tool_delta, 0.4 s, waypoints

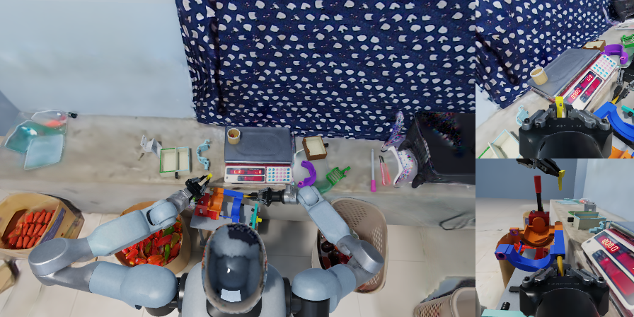R 48 1286 568, -92 36 16, 15 -5 99, 11. L -131 1114 583, 46 47 75, 67 38 -64, 15. Camera 1334, 0 85 52, 100 0 0

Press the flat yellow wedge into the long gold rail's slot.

R500500500500500500489 L519544514517507473485
